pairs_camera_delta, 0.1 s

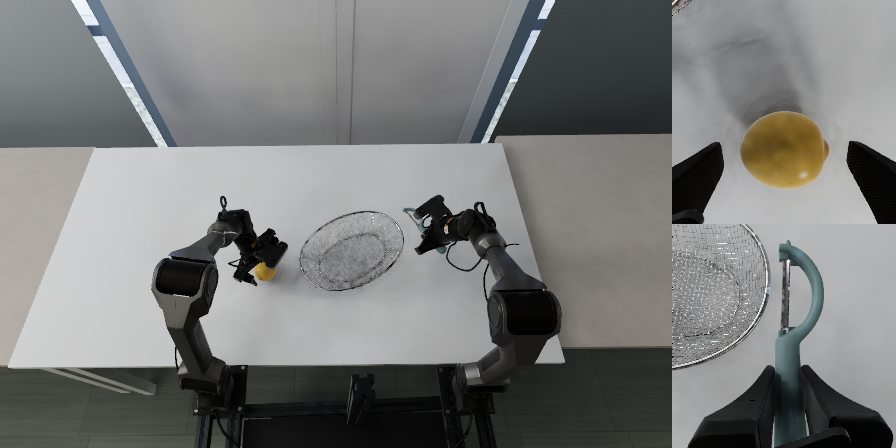R 249 29 1065, -24 13 96, 78 -56 27, 20. L -204 121 1108, 15 57 81, -49 75 -44, 97. Camera 1058, -1 -51 -86

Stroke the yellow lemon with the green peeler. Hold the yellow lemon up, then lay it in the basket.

R: position x=+1 y=-1 z=-2 rotation rx=-0.1 ry=+0.4 rz=-0.1 grip=-20 | L: position x=+3 y=+6 z=+7 rotation rx=-0.1 ry=+0.2 rz=-1.0 grip=+1
